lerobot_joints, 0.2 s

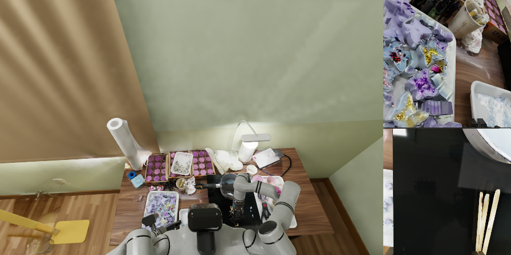R joints 41 83 -135 -100 -99 -91 232, 140 -194 99, -37 1 -93, 13 -99 -6, 1. L joints 18 -77 149 109 156 6 -237, 169 134 55, 43 -54 -72, 0 -80 60, 5. Camera -88 34 1276, 63 0 -78, -4 -100 -3
{"right_j1.pos": 41.4, "right_j2.pos": 83.4, "right_j3.pos": -135.4, "right_j4.pos": -99.8, "right_j5.pos": -99.2, "right_j6.pos": -91.4, "right_j7.pos": 231.6, "right_grip.pos": 2, "left_j1.pos": 18.1, "left_j2.pos": -76.9, "left_j3.pos": 149.1, "left_j4.pos": 108.9, "left_j5.pos": 155.8, "left_j6.pos": 6.0, "left_j7.pos": -237.3, "left_grip.pos": 8}

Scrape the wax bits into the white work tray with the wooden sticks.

{"right_j1.pos": 41.4, "right_j2.pos": 83.4, "right_j3.pos": -135.5, "right_j4.pos": -99.9, "right_j5.pos": -99.2, "right_j6.pos": -91.3, "right_j7.pos": 231.5, "right_grip.pos": 0, "left_j1.pos": 17.2, "left_j2.pos": -74.9, "left_j3.pos": 149.7, "left_j4.pos": 108.3, "left_j5.pos": 154.9, "left_j6.pos": 3.8, "left_j7.pos": -237.9, "left_grip.pos": 0}
